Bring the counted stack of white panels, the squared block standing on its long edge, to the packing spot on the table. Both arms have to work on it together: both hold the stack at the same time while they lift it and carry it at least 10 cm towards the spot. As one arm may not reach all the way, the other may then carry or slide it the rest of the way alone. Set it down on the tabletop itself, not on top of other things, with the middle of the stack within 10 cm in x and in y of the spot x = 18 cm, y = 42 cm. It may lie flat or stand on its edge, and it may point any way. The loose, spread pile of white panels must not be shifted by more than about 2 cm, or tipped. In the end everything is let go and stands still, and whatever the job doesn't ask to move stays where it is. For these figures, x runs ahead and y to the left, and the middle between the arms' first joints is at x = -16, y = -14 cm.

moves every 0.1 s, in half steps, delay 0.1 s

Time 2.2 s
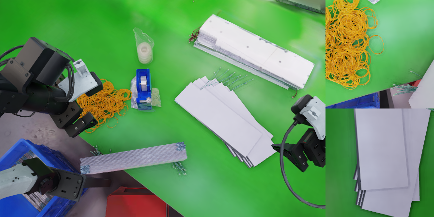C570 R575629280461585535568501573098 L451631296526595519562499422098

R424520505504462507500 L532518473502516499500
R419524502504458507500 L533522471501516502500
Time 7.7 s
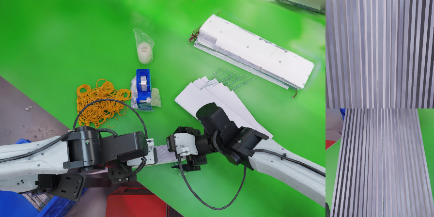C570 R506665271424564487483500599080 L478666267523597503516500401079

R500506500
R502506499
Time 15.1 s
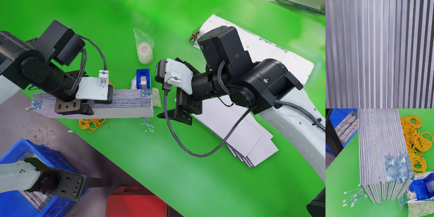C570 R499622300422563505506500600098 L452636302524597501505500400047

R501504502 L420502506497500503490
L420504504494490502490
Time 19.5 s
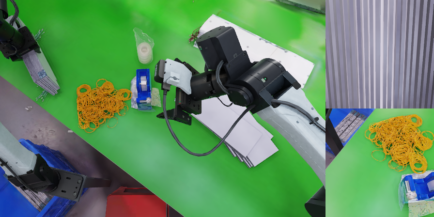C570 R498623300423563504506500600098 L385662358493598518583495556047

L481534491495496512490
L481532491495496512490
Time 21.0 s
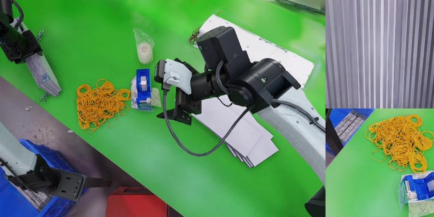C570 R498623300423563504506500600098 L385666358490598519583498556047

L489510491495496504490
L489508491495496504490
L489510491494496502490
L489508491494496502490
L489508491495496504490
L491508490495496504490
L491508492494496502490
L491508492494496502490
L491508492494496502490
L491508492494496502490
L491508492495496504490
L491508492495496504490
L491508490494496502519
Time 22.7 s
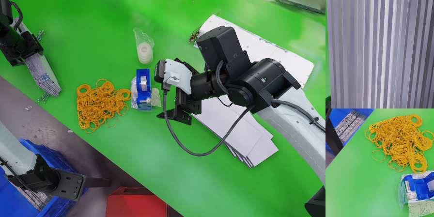C570 R498623300423563504506500600098 L382667358487598518580500560065

L510496493497506497500
L515450487497506497534
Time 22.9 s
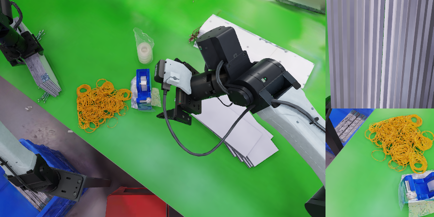C570 R498623300423563504506500600098 L382667358487598518580500560065

L519402480497506499534
L530356482501506496518
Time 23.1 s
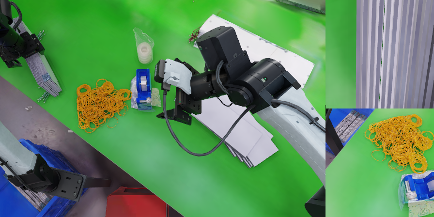C570 R498623300423563504506500600098 L380666356484598515579504561089

L548330487507510489500
L552366484507510487500
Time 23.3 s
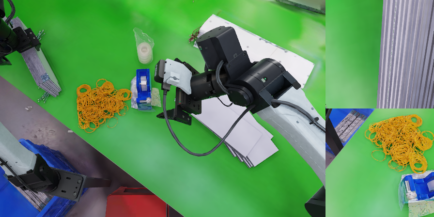C570 R498623300423563504506500600098 L379657356482597513579507561098

L555414481504510486500
L557460480501510483500
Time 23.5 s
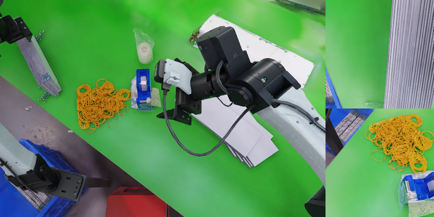C570 R498623300423563504506500600098 L378647355480597515578507562098

L556476493503512482500
L552476505509510482500
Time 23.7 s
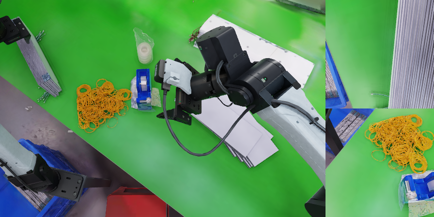C570 R498623300423563504506500600098 L378646353480597511578509562098

L551474509511510482500
L547474510512510484500
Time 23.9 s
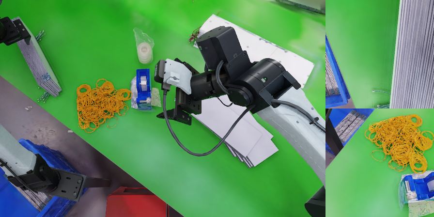C570 R498623300423563504506500600098 L379646352480598510578509561098

L543476512512510484500
L530482509511506488500
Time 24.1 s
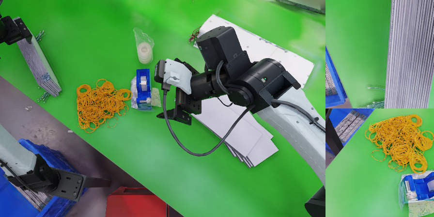C570 R498623300423563504506500600098 L381645352483598512580507560098

L518490509507504489500
L508500506503502495500
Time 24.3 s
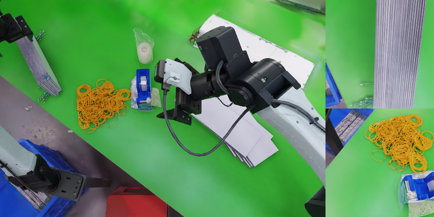C570 R498623300423563504506500600098 L384643353486598515581503559098

L504504505
L499506503
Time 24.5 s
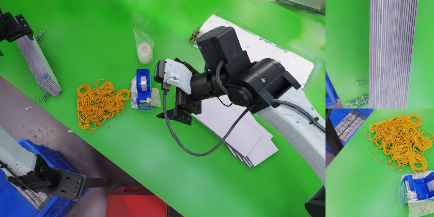C570 R498623300423563504506500600098 L385643353488598516581500559098

L497506503
L497506503
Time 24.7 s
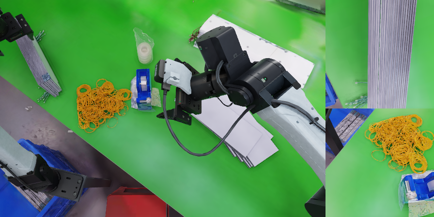C570 R498623300423563504506500600098 L385643353488598517581500559098

L497506503
L497506503
L497506503
L497506503
L499504503
L498504501
L498504501
L498506501
L498506501
L498504501
hold
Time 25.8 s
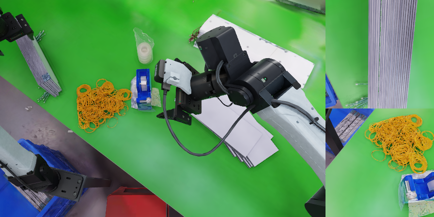C570 R498623300423563504506500600098 L384643354488598516581501559098

hold
hold
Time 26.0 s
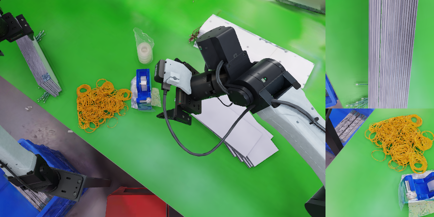C570 R498623300423563504506500600098 L384643354487598516581501559098

hold
hold
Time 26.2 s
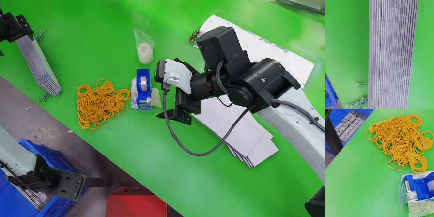C570 R498623300423563504506500600098 L384643354487598516581501559098

hold
hold
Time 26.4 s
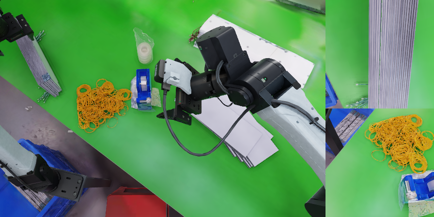C570 R498623300423563504506500600098 L384643354487598516581501559098

done
